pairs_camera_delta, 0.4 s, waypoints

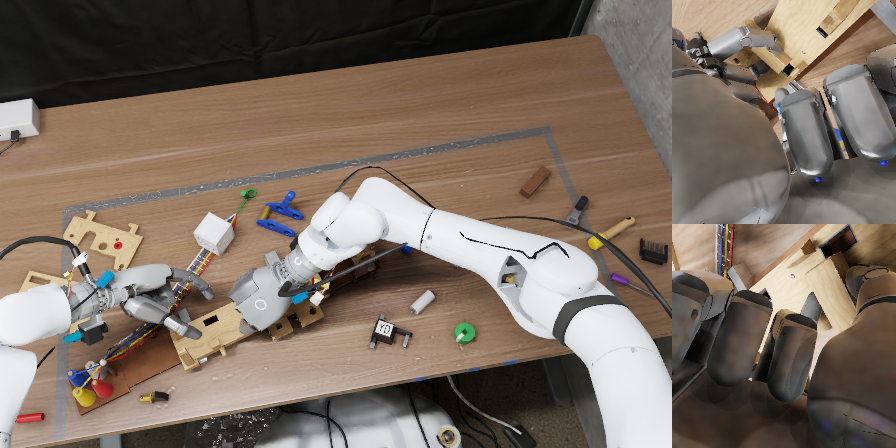R -140 156 1146, -27 5 96, 87 -41 27, 23, tips -60 -147 231, -58 -178 232, -30 -145 134, -9 -147 130, 10 -154 122. L -229 156 1043, 62 68 39, 4 -52 85, 80, tips -71 123 225, -74 220 225, -30 153 127, -9 155 123, 10 161 115. Camera 1131, 0 -47 -88

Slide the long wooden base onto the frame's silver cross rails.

R: position x=-7 y=-13 z=+7 rotation rx=+1.1 ry=-0.1 rz=+0.7 grip=-23 thumb thumb_x=+0 thumb_y=+0 thumb_z=+0 index index_x=+0 index_y=+0 index_z=+0 | L: position x=+0 y=+0 z=+0 rotation rx=+0.6 ry=-0.5 rz=+0.3 grip=+1 index index_x=+0 index_y=+0 index_z=+0
